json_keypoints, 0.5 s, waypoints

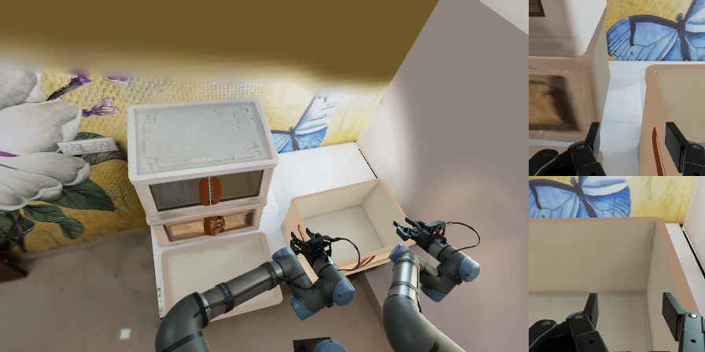R 459 -767 320, 85 21 -49, 24 -97 -1, 58. L 423 -317 317, 87 20 -46, 22 -97 0, 58. Camera -12 3 1342, 56 -16 -81, -9 -99 13
{"right": {"points": [358.0, -792.7, 379.3, 450.1, -729.3, 320.8, 468.8, -805.3, 320.2]}, "left": {"points": [318.9, -341.1, 371.9, 431.7, -355.6, 317.0, 414.1, -279.2, 316.7]}}

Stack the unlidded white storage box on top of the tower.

{"right": {"points": [359.5, -862.1, 362.5, 456.0, -798.2, 312.2, 474.3, -874.1, 311.6]}, "left": {"points": [318.2, -387.9, 362.6, 433.2, -400.9, 312.3, 415.5, -325.3, 312.3]}}
